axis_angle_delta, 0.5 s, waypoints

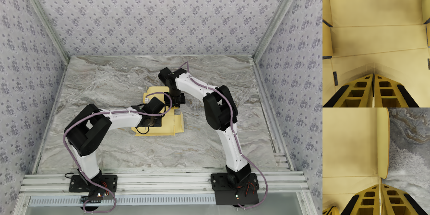R 368 -56 32, 3 0 -100, -2 -100 0, 0. L 298 40 15, 41 -21 -89, -12 -98 18, 0. Camera -186 15 942, 52 -1 -86, -1 -100 0

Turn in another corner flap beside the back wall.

right position: -0.9 0.0 -0.5; rotation: -0.73 0.67 -0.11 2.8; gripper: 2.4
left position: -0.2 0.1 -0.2; rotation: 0.22 0.97 0.05 1.0
